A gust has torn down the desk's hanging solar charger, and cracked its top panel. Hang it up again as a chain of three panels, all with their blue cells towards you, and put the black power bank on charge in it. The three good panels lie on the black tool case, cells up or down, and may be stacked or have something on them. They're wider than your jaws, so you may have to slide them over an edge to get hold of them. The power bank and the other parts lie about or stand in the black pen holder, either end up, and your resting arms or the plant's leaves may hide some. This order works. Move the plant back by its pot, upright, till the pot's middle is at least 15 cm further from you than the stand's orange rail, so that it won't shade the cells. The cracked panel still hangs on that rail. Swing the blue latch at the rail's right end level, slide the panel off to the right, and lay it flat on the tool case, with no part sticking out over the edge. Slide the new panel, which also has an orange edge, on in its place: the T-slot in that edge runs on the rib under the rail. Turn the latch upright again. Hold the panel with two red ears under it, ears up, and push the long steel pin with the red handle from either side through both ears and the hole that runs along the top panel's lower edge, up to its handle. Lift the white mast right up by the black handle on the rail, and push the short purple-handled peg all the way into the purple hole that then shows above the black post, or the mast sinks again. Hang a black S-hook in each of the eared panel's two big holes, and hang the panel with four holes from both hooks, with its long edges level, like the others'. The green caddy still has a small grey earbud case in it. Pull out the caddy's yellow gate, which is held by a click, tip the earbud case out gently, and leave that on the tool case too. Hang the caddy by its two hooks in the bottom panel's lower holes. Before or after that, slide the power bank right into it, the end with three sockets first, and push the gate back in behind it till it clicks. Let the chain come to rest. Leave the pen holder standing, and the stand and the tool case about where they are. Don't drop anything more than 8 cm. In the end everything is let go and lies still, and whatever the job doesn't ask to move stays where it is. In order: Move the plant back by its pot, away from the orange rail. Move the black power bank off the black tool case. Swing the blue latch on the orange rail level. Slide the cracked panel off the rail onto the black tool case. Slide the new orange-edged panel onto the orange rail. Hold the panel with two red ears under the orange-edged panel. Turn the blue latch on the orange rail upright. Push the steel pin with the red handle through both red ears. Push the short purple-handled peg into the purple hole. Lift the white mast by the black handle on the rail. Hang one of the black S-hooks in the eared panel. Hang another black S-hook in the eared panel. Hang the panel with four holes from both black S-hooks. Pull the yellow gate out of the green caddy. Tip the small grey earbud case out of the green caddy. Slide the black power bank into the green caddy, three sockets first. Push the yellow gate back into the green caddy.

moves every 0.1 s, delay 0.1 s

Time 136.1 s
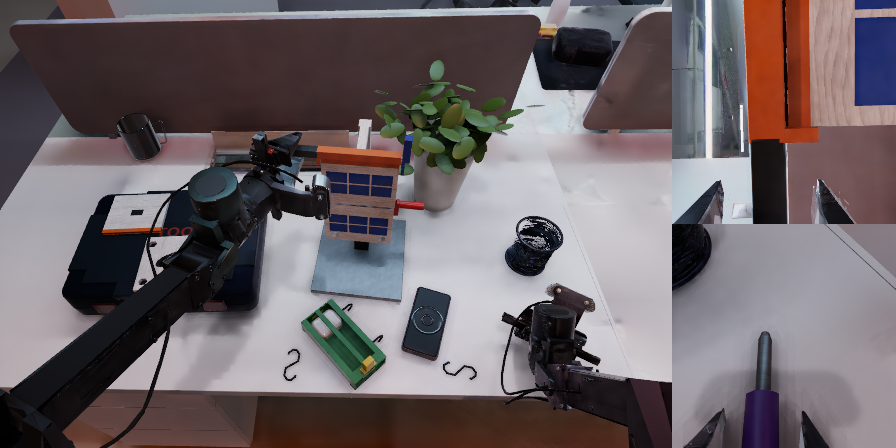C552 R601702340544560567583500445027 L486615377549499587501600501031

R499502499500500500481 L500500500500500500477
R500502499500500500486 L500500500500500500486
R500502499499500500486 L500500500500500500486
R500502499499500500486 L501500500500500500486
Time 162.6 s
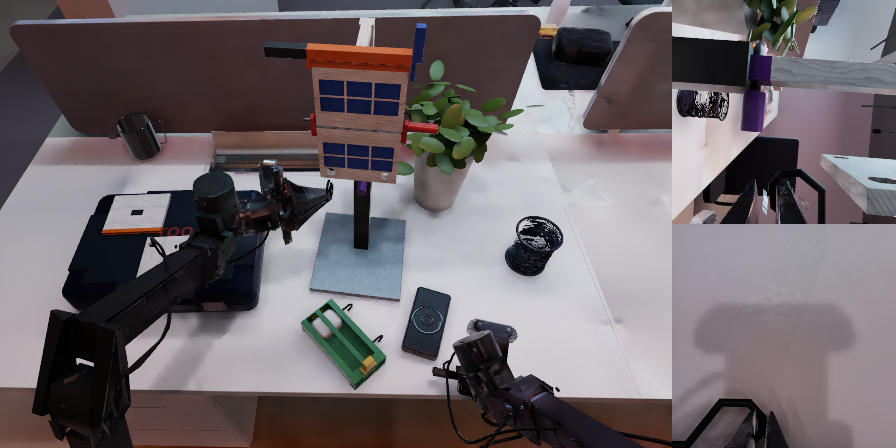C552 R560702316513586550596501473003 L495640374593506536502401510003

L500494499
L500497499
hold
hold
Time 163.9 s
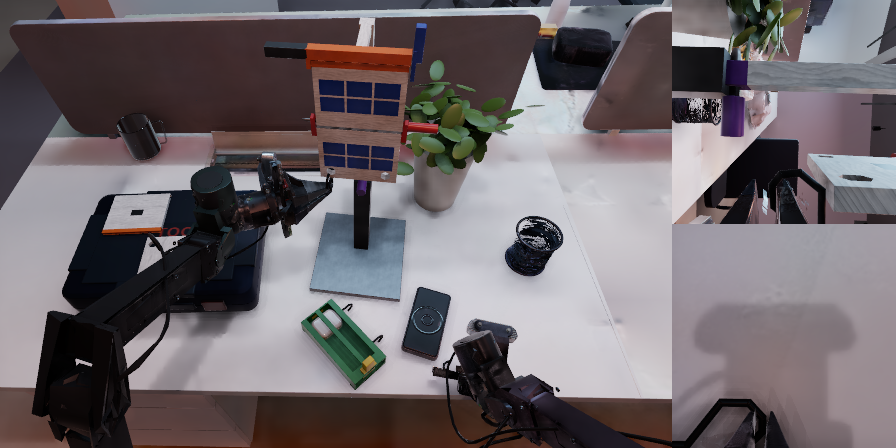C552 R560702316513586550596500473003 L495637375593504537502400506003

L501503513
L501505513498499500498
L501508511495499500498
L500509506487499501498
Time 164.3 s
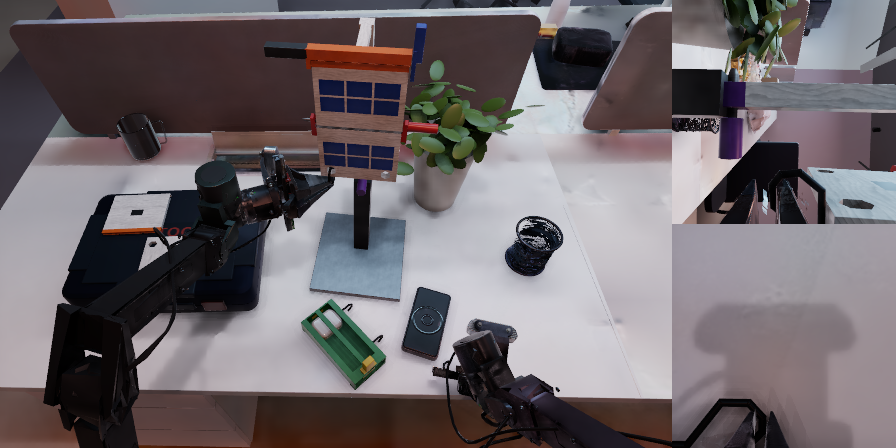C552 R560702316513586550596500473003 L496637379593504537502400506003

L500510502481499502498
L499510498477499503498
L498509495477499503498
L498507493477499503498
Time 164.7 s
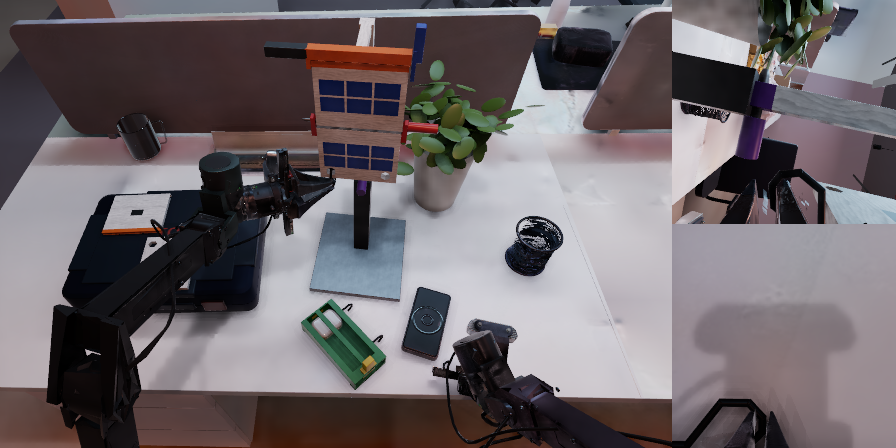C552 R560702316513586550596500473003 L496640379592515536505404527003

L499507492477499503498
L499506495484499502498
L499504498492499500498
L499503500
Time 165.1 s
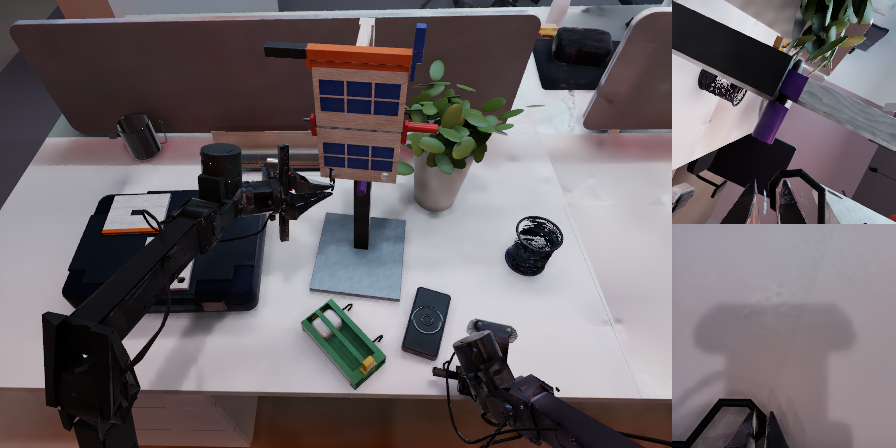C552 R560702316513586550596500473003 L495641376591526532509412547003

L499502501
L500502500
hold
hold
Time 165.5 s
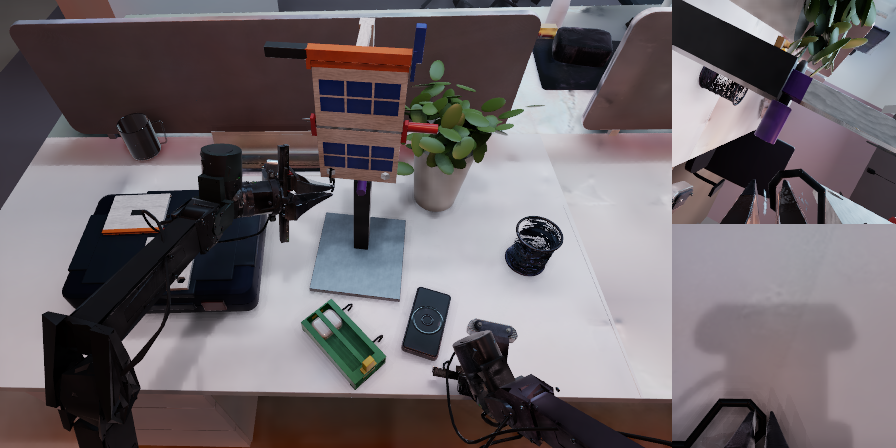C552 R560702316513586550596500473003 L495641376591526531508413548003

hold
hold
R500485500 L500500501500500500514
R499471501501500501498 L500500501500500501508
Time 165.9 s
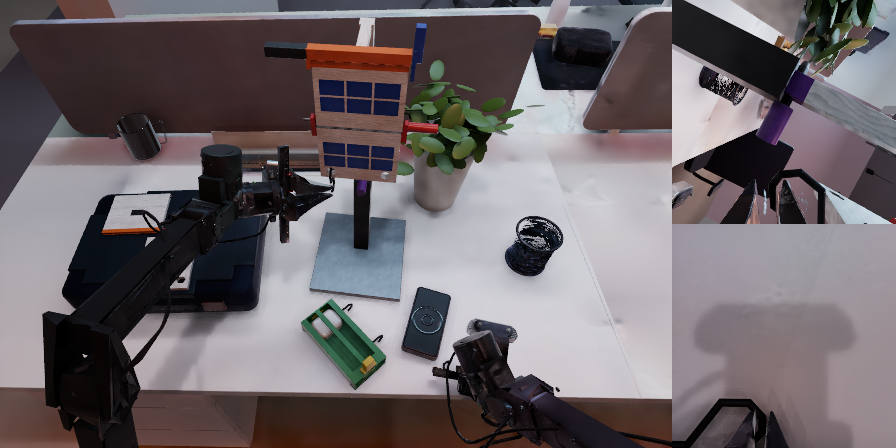C552 R560702315513586548596500474003 L495641376591526531508413549005

R499465506504501502498
R493466517509502507498
R489469520511503511498
R486470525514504515498 L492499497
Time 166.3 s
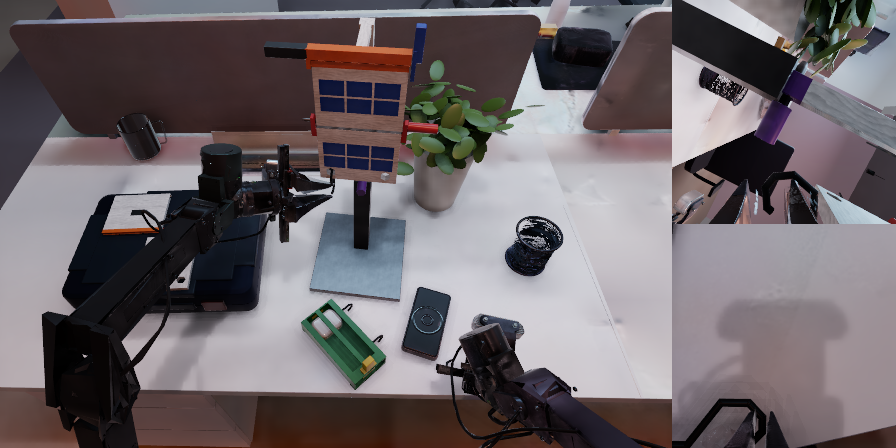C552 R559694314510587548596504474003 L495641376591526532508413549011

R484470528516505517498 L485497494
R483470531517504518498 L476499491503498503500
R483470531517504518498 L473502489506497506500
R483469530517503518498 L471507490509495511500
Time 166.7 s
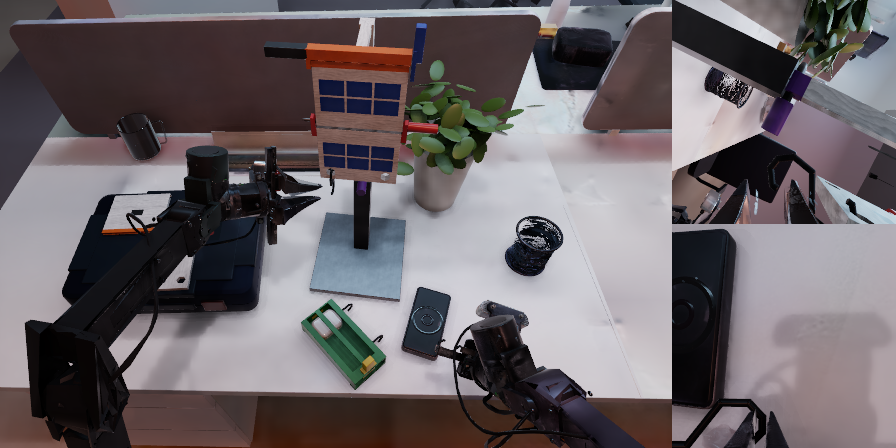C552 R555688320496582558593525471003 L489641374590528534509412547011

R483468529517502519498 L469510491511493515500
R483466530517501519498 L467511492511493517500
R483465530518501518498 L467511492511494518500
R483464530518500518498 L466512491509495519500
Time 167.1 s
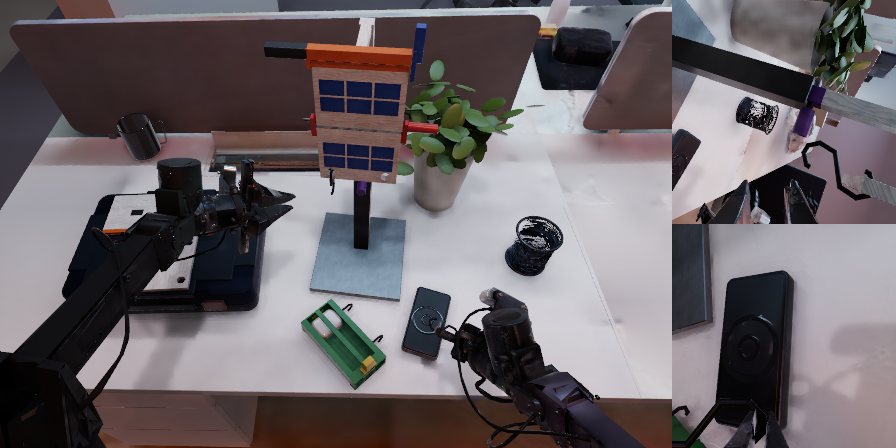C552 R549682327481571568585547474003 L476643372581537546522409536011

R484464529518500518498 L467512491509496520500
R483463529518499518498 L466513491508497520500
R483462529519498518498 L466513490507497521500
R483460529519497517498 L466514490505498521500
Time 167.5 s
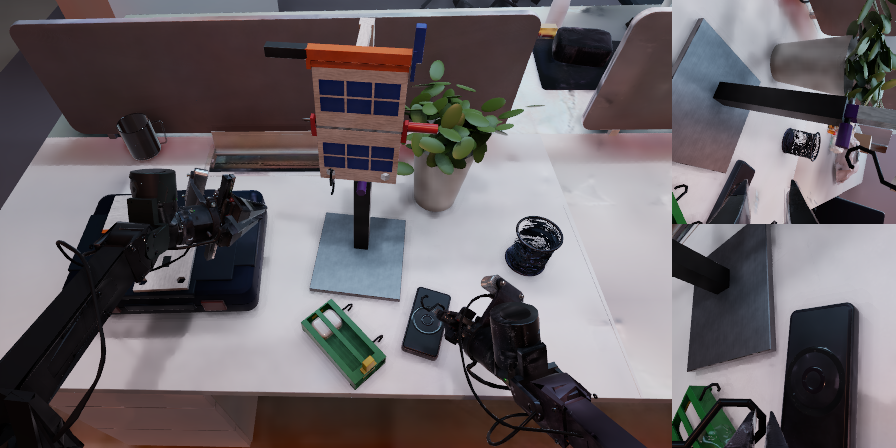C552 R544675334468556576573566483003 L463646369568549556541413526011

R484459528519497517498 L467513490505499522500
R483458528520496517498 L467514490503500522500
R483457527520496517498 L467513490502500522500
R484456526520495516498 L466513490501501522500
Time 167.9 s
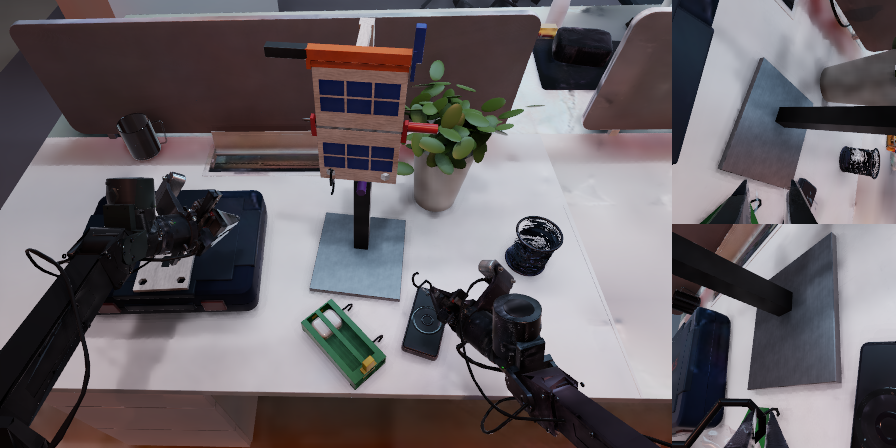C552 R539669342455537581560580497003 L450649366552560561563425521011

R484455526520494515498 L466511490501502522500
R484452526521493515498 L466511489500503522500
R484452524522492515498 L467510489499504522500
R484452523522491514498 L467511489498504522500
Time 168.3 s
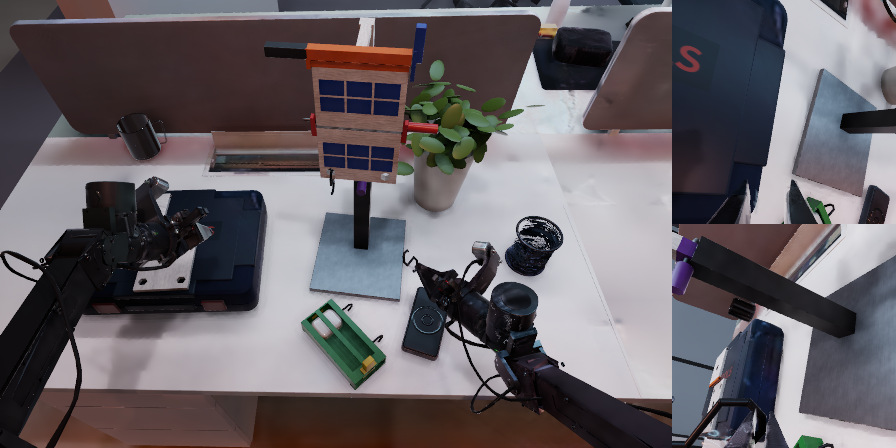C552 R532660351442514580544588517003 L436653363533572561583447518011

R484452522522491513498 L467511489497505522500
R485452521522491512498 L467510489496506521500
R486453520521490512498 L467510490495506520500
R492462512516494508498 L480509493495504513500
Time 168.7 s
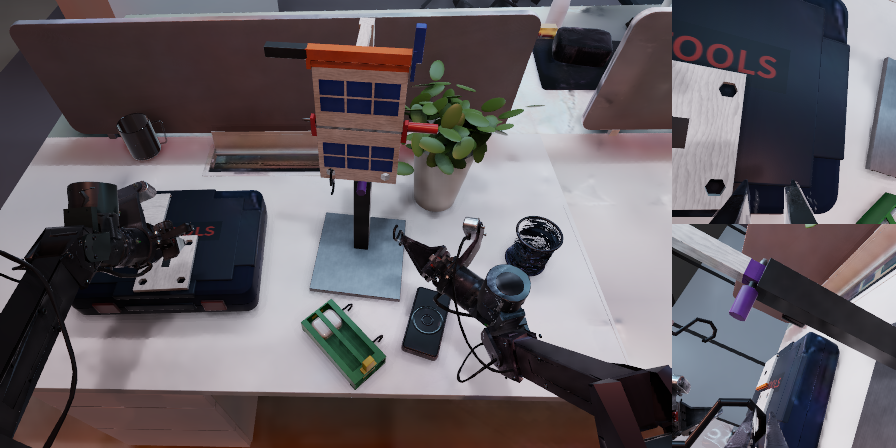C552 R527653359433495574531589535003 L425655360518579558594468514011

R493464509515494507498 L482510493494504512500
R492465511516494506498 L481508493494505512500
R492466511516494506498 L480509493495504512500
R496471505513497505498 L488507495496503507500
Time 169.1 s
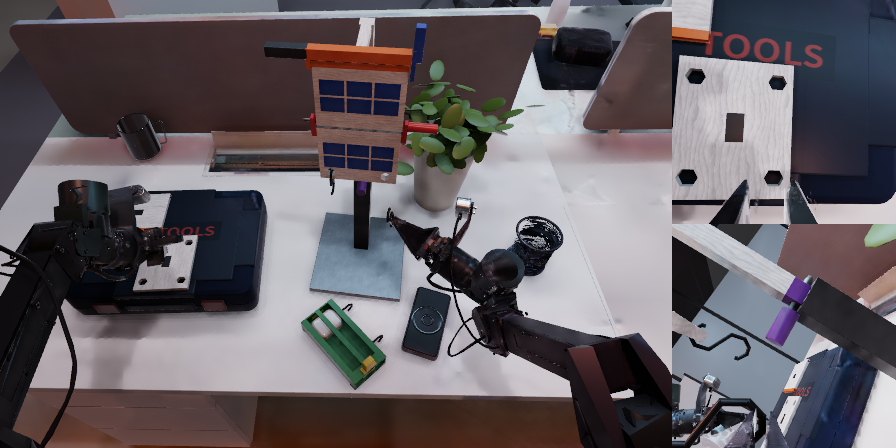C552 R523647364426483565521586547003 L417657358508584554598484510011

R497473503512498504498 L491506496496503506500
R497473504512497504498 L490507495495503505500
R498474504511497504498 L489506495496502506500
R499475503511498504498 L491506496496502505500
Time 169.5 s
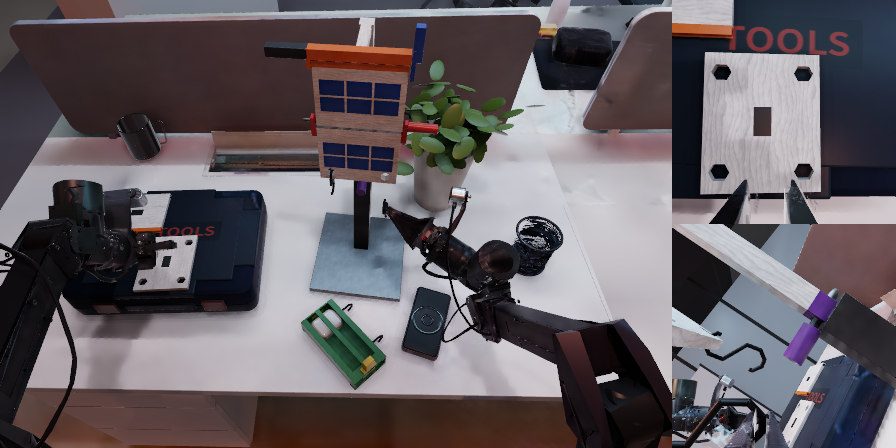C552 R520644367423477560516583553003 L413658357503586551600492506011

R499475503511498504498 L492505497496502504500
R498475503511498504498 L492505496496502504500
R499476502510499503498 L492505496497502504500
R500477501510499503498 L494505497497501504500
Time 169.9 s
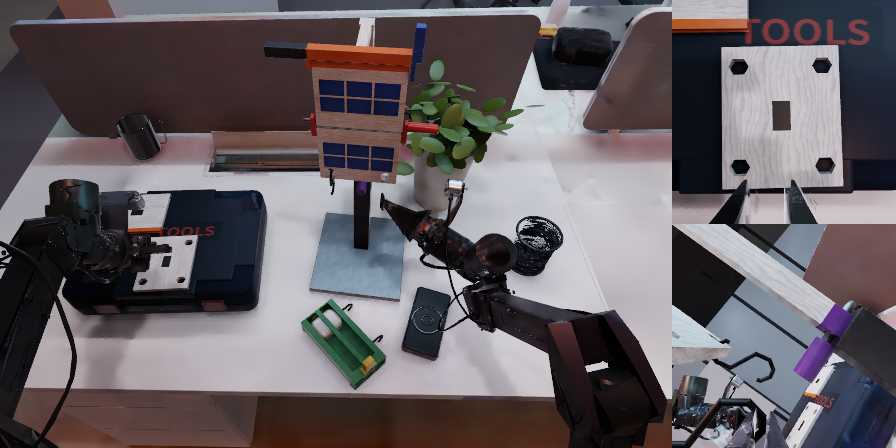C552 R519641369421473556513581557003 L410659357500587549600498504011

R501479500509500503498 L497504498497500502500
R502482499508501503498 L499504498
R503482498507501503498 L500503498
R503481498507501503498 L500503498
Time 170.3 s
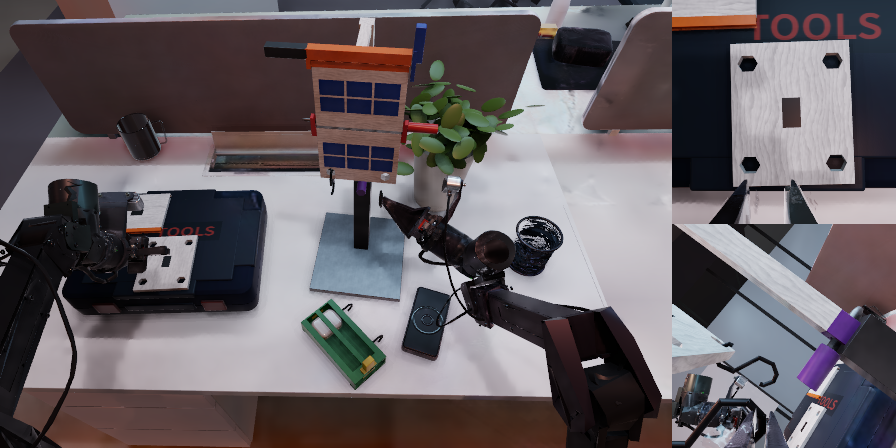C552 R519641369421472554511581558003 L409659356498588548600501504011

R503481498508502502498 L500503499
R503481498508502502498 L500503499
R503485499506502502498
R502489499504502502498
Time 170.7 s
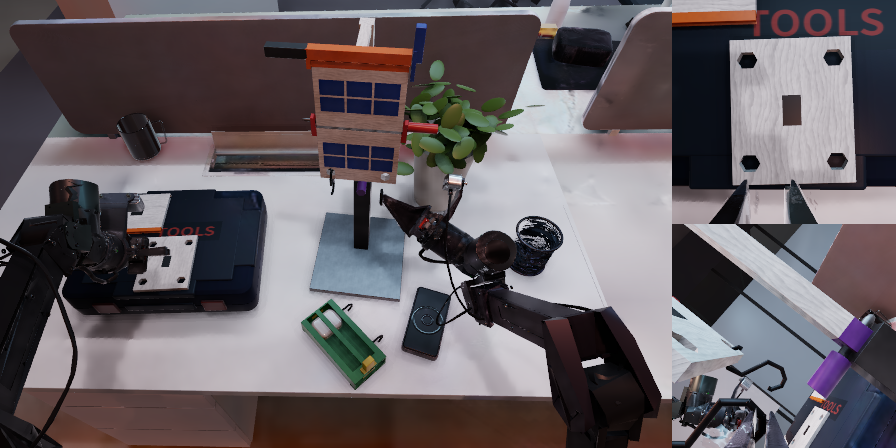C552 R519638369421469553511578561003 L409660356498588547600501504011

R501493499
R501496500
hold
hold
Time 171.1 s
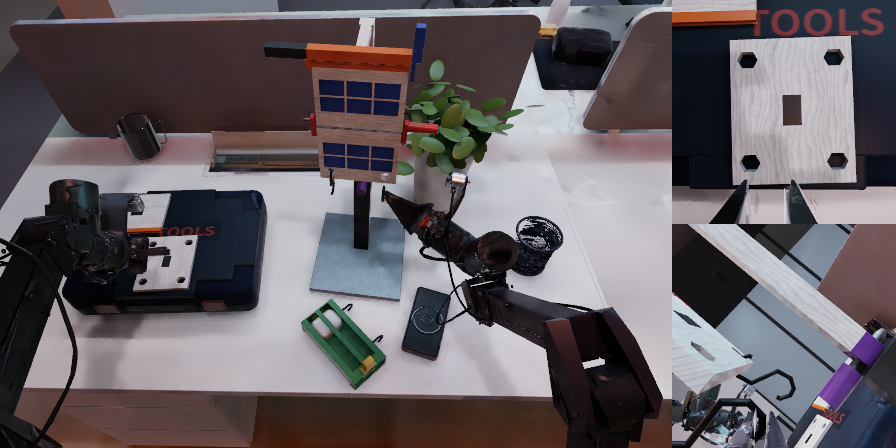C552 R519636369422467553511577563003 L409660356498588547600501504011

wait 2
R500499501 L501505514499500500525
R500500502499499499498 L502511528498500500525
R500500502 L503514534498500500514
R500502503 L503512535498500500500
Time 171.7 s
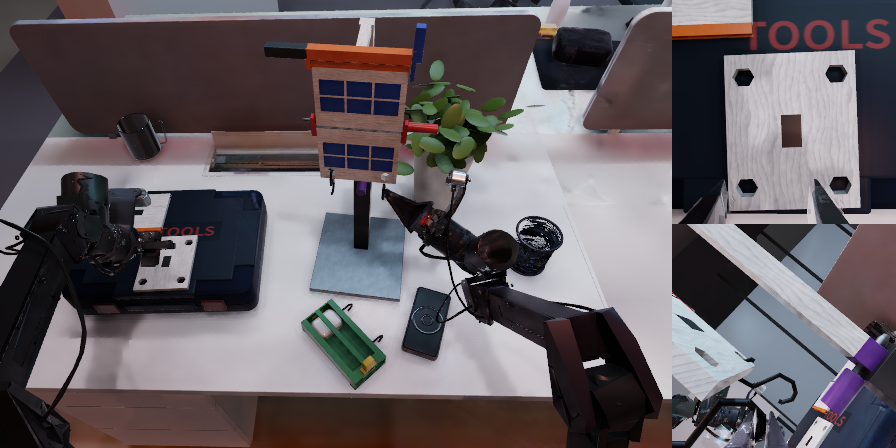C552 R519636369422467553511577563003 L409664362498590544600501503035

R500503502 L503511536
R499503502498498499498 L503512534498499499500
R499504503497498499498 L503513533497499499500
R499505503497498499498 L503513533496499499500
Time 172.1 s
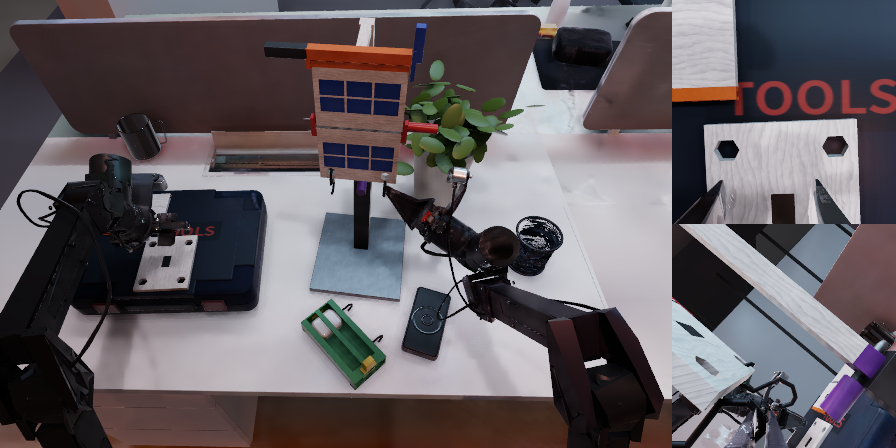C552 R520635370422467553511577563003 L411669376498591542600501503035

R499505503498498499498 L504513529496499500500
R499505504498498499498 L503517515493499499500
R499505504497498499498 L501519504489499499500
R499505505497498499498 L500517498490499499500
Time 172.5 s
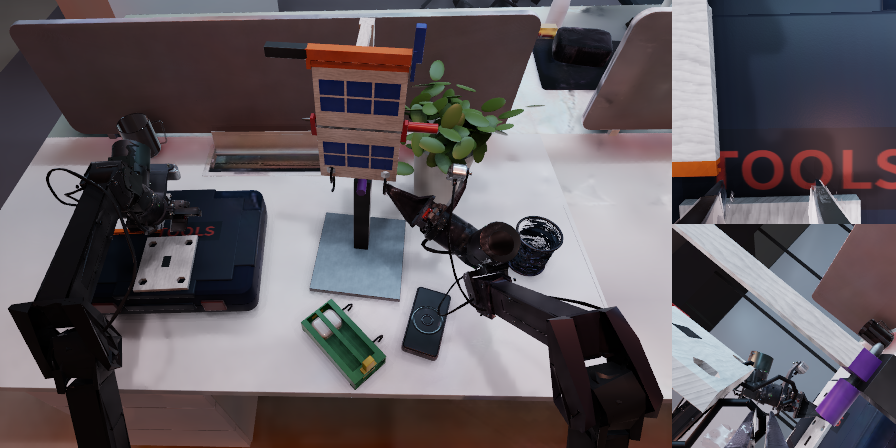C552 R520635372421468553511577562003 L412675386498593535600501503035

R499505506 L501513495492499499500
R500505506 L501505489493499499500
R500505506 L502501482492499499500
R499506507 L502500477491500500500
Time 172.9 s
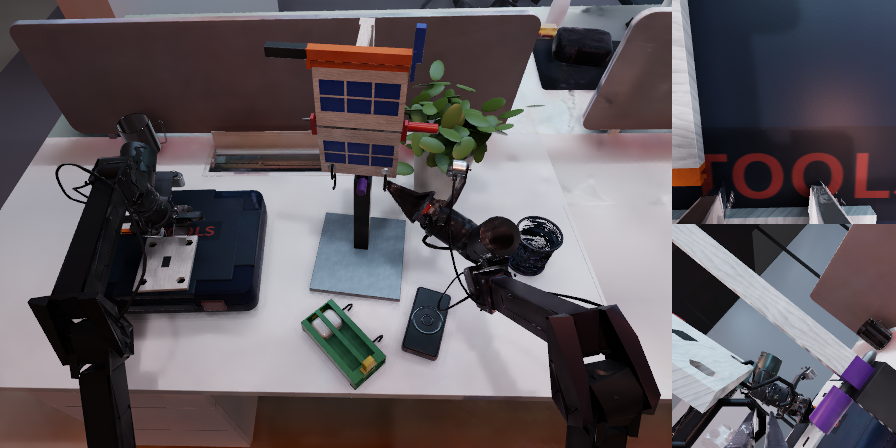C552 R520635374421469553511578562003 L412680384498597525600501503035

R500507507 L502500475491500500500
R499508505495499500498 L502500475492500499500
R499510504491499500498 L502499477494499499500
R499510502488499501498 L501497488496500500500
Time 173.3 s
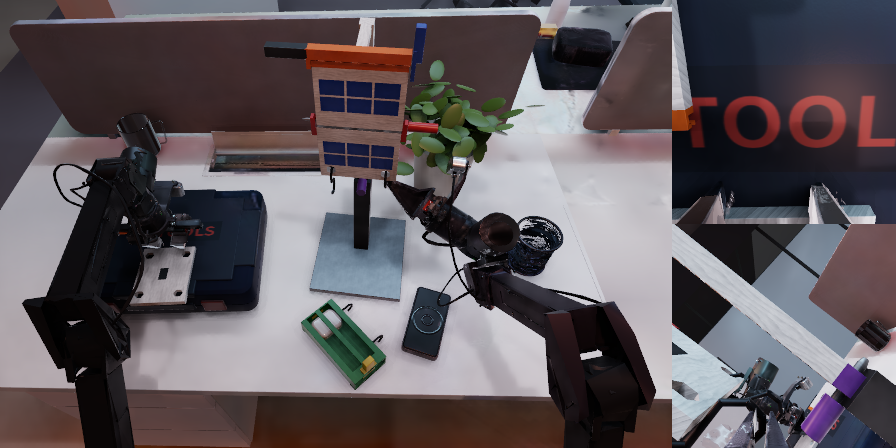C552 R521635376421470553511579560003 L412680377498599517600501503035

R500508500486499501498 L501495500
R500506498486499502498 L500487504507500500500
R499507497486499502498 L500481501514500501500
R498508497486500502498 L501476499519505502500
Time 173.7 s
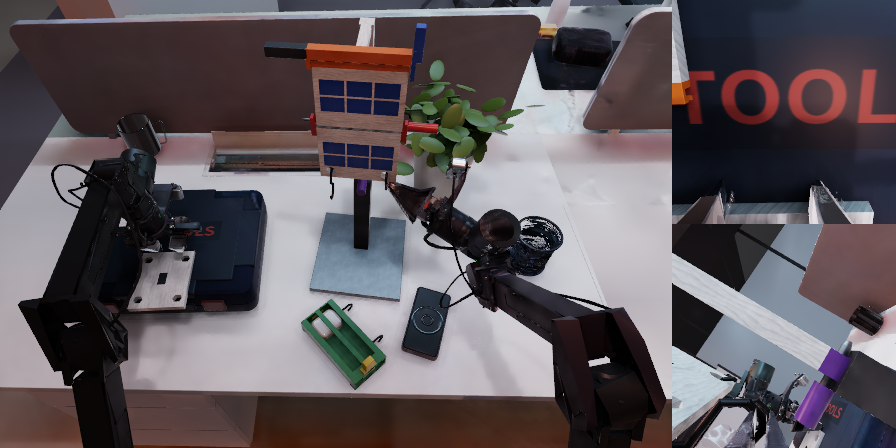C552 R521637375421476557509587548003 L412679374498599517600501503035

R498507497486500501498 L501477498520510503500
R498506496486499501498 L501485492518513504500
R499507496485499502498 L500487490517515505500
R498508495485499502498 L500486490517516507500
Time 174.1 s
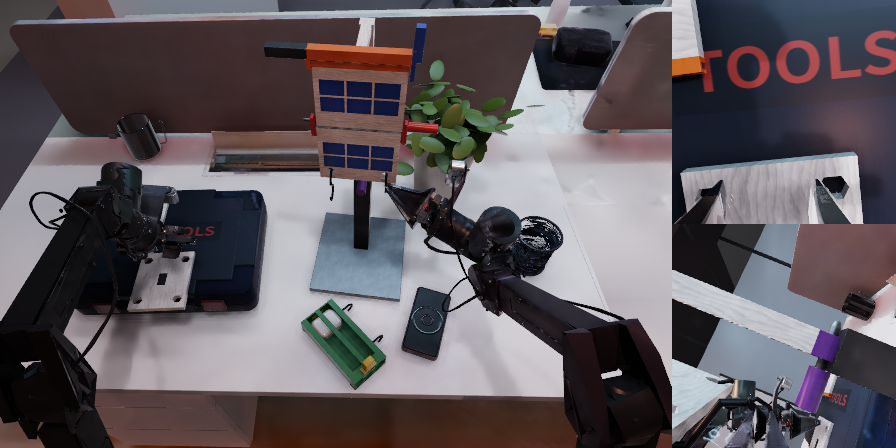C552 R521638374422483560507594535003 L413673370498593537600505492035

R498508495485499502498 L501486490517516508500
R498506497490499501498 L502487489516515509500
R498505498495499500498 L501487489516514510500
R499505499 L501488488516513511500
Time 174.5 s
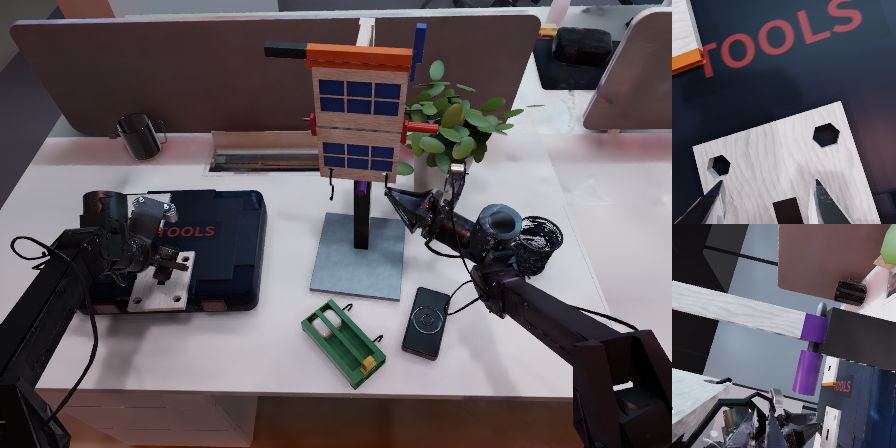C552 R521639373422490562504597522003 L413670362498583555595519474035

R499503499 L501488488516513512500
R499503499 L501489489516513512500
R499503499 L501490489515513512500
R499503499 L501491488515512513500
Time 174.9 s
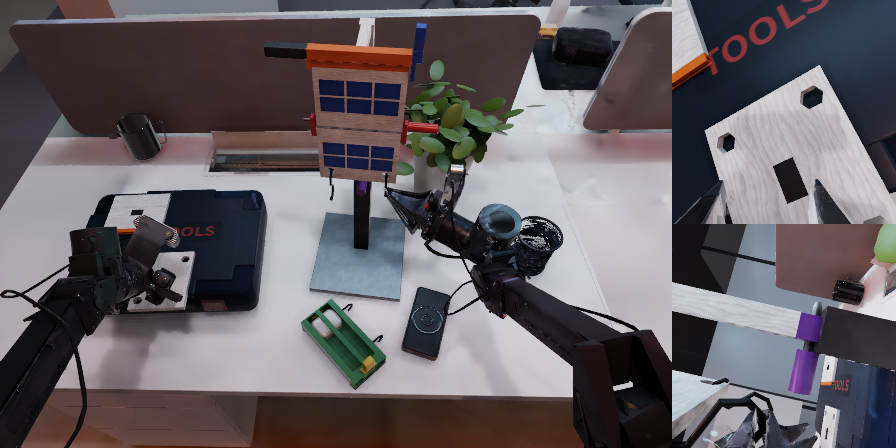C552 R521639373422490562504598521003 L413668355497574567587535466035

R499502499 L501491488515512513500
R499502499 L501492488516512514500
R499501499 L501493488516512514500
L502494488515512514500
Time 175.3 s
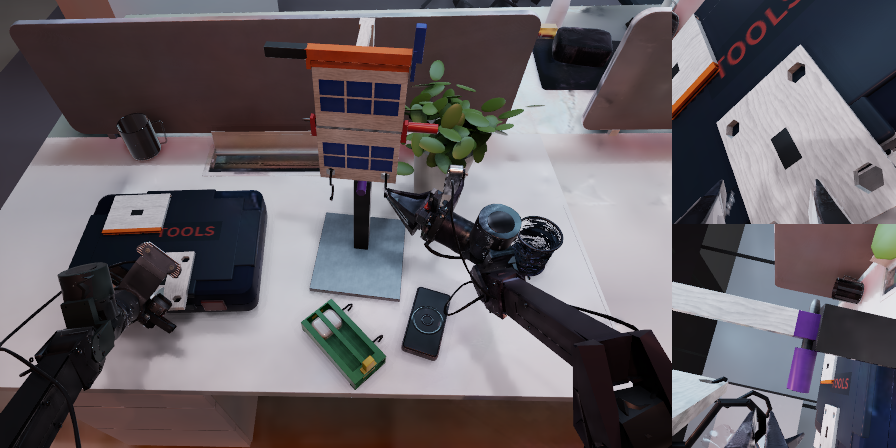C552 R520640373422490562504598521003 L413668348497561579575554461035

L502494488515511515500
L502495487515510516500
L502495487515509516500
L502493494511506510500
